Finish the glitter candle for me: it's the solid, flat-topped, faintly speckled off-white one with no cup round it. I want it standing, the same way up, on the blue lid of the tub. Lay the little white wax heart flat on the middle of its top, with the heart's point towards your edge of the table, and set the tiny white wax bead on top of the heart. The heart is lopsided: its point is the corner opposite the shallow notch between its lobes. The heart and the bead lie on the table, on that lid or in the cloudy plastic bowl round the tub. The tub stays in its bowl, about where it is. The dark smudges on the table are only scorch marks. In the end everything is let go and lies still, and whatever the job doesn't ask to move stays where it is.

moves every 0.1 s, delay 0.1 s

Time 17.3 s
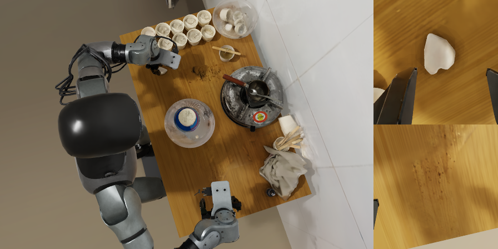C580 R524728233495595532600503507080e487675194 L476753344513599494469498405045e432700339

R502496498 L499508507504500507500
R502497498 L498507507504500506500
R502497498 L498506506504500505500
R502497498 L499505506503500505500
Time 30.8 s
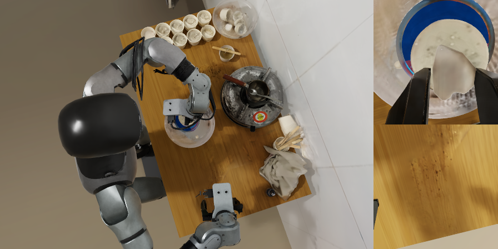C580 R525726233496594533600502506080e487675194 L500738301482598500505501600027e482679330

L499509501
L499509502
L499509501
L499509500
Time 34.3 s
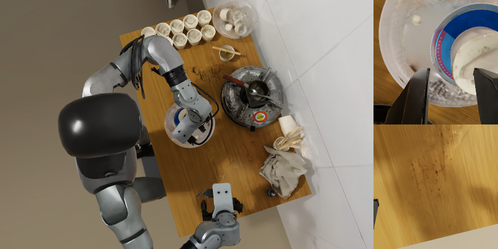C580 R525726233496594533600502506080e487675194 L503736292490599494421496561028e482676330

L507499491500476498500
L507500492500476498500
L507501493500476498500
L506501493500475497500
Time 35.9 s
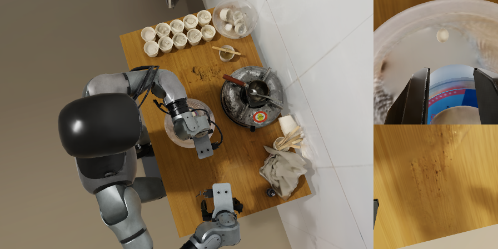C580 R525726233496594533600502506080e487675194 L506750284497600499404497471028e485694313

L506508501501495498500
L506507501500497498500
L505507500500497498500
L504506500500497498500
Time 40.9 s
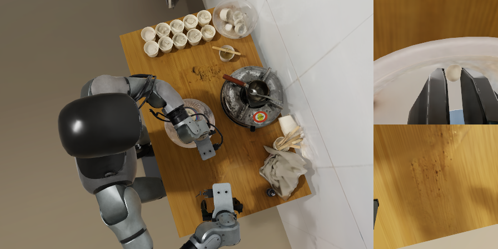C580 R525726233496594533600502506080e487675194 L508763283500600499408499462010e482701308

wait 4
L500488500500500501495
L500476500500500500495
L500458499500506501495
L499448499501512501504
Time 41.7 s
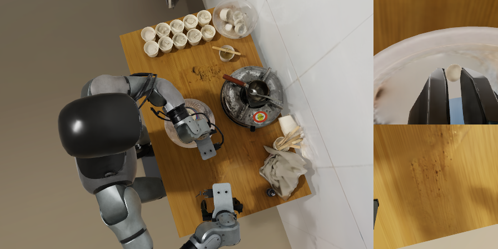C580 R525726233496594533600502506080e487675194 L509758283500600500407500462009e483698310

L497447500501519501500
L493454500501522502500
L486465511500522503500
L480473519500523503500
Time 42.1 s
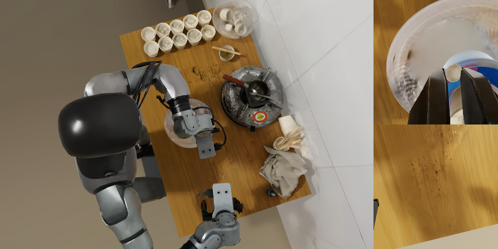C580 R525726233496594533600502506080e487675194 L509740285501600501402502482009e488686316

L478487523500518502500
L482495517499513501500
L486501513499508501500
L490502512499505501500
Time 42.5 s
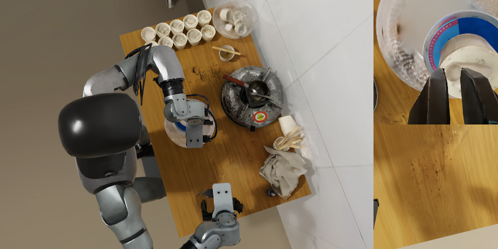C580 R525726233496594533600502506080e487675194 L503735293500600501400500500009e485679325

L492501509500505501500
L495501508500504500500
L496501507
L498500507
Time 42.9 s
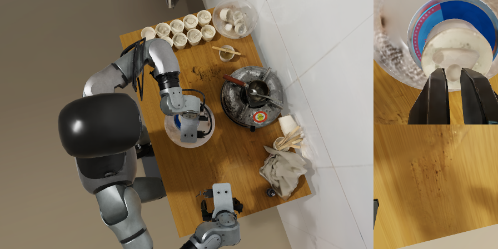C580 R525726233496594533600502506080e487675194 L500736296498600500400498505009e482679329

L498500507500502499500
L499500507
L499501506500502499500
L500500503
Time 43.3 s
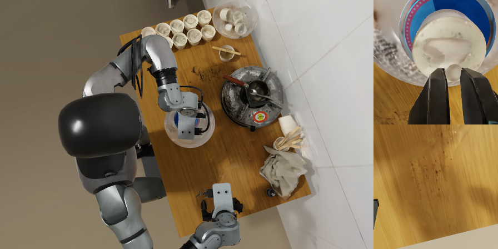C580 R525726233496594533600502506080e487675194 L498736298498600500400498508009e480678332

L502500502
L503500502
L503500502
L503499502
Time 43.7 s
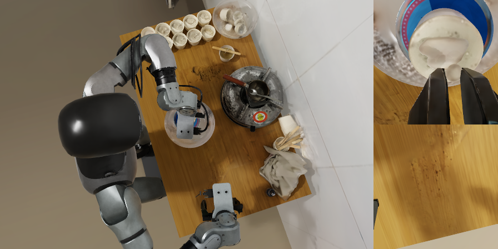C580 R525726233496594533600502506080e487675194 L498736299498600500400498509009e480678332

L502499502
L502500501
hold
hold
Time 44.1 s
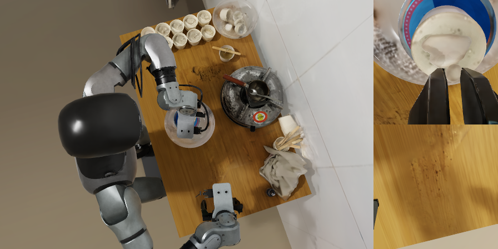C580 R525726233496594533600502506080e487675194 L498736299499600500400499509009e480678333

hold
hold
L501503498500500500490
L502506497
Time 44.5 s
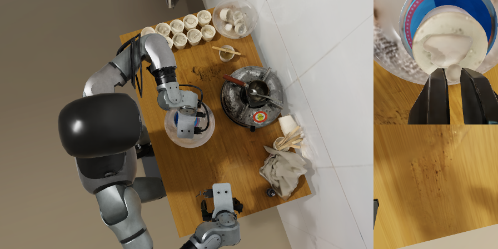C580 R525726233496594533600502506080e487675194 L498736299499600500400499509009e480678332

L503508497
L503507498
L502505499
L501505500
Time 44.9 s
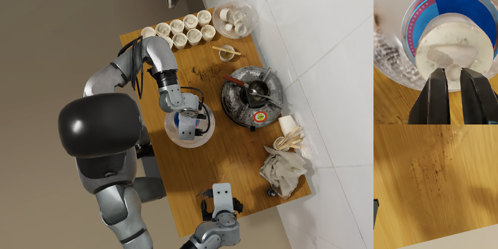C580 R525726233496594533600502506080e487675194 L499738298499600500400499508009e481680331

L500506500
L500506499
L500505500
L500503500
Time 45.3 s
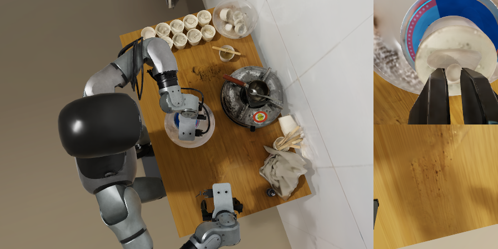C580 R525726233496594533600502506080e487675194 L499740298499600500400499508009e481681331

hold
L500500500500500500514
L500500500500500500513
L500500500500500500510
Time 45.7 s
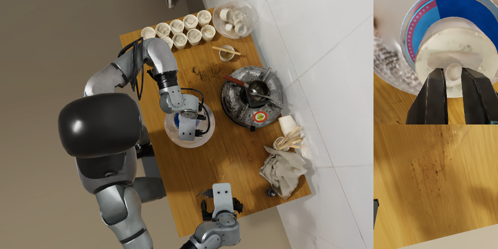C580 R525726233496594533600502506080e487675194 L499740298499600500400499508015e481681331

hold
hold
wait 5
L499481501
L497462502
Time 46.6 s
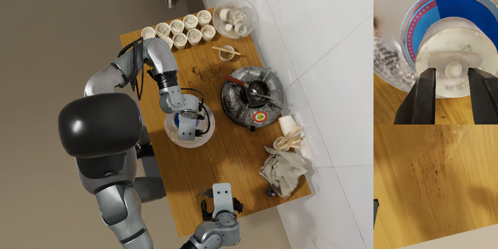C580 R525726233496594533600502506080e487675194 L499740298499600500400499509021e480680331

L491448504
L484448505
L486467503
L491486500
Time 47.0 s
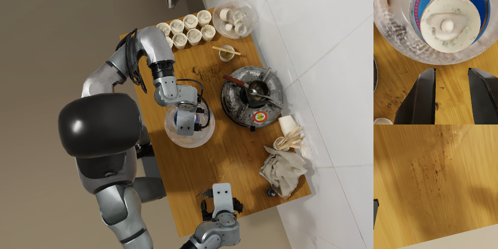C580 R525726233496594533600502506080e487675194 L498724300501600501400501508021e479671334

L495498498
L498498499
L498498499
L499498499
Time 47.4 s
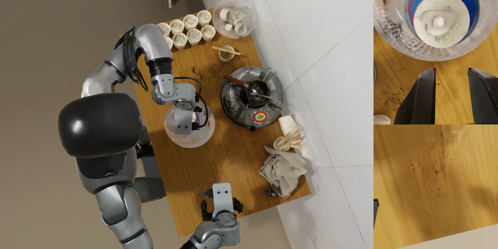C580 R525726233496594533600502506080e487675194 L497722300500600500400500509021e479669334

L499499500
hold
hold
hold
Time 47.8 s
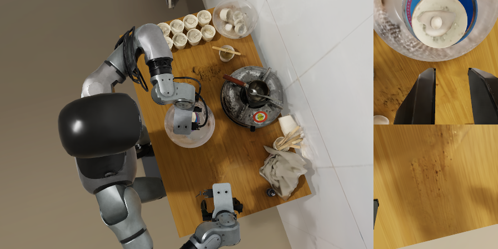C580 R525726233496594533600502506080e487675194 L497722300499600500400499509021e478669334

hold
hold
hold
hold
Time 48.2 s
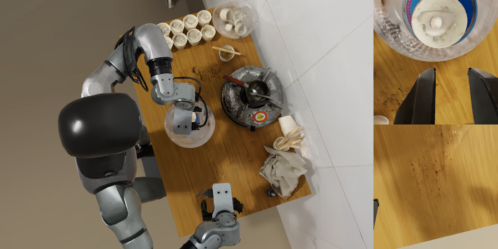C580 R525726233496594533600502506080e487675194 L496722300499600500400499509021e478669334

hold
hold
hold
hold
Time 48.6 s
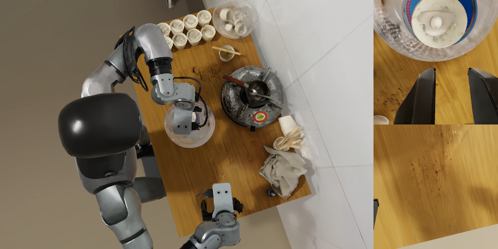C580 R525726233496594533600502506080e487675194 L496722300499600500400499509021e478669334

hold
hold
hold
hold
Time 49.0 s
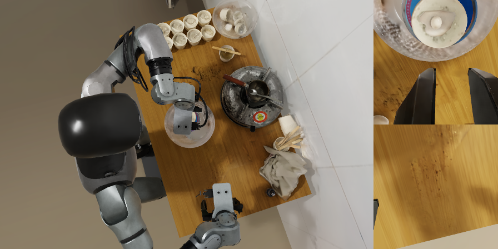C580 R525726233496594533600502506080e487675194 L496722300499600500400499509021e478669334

done
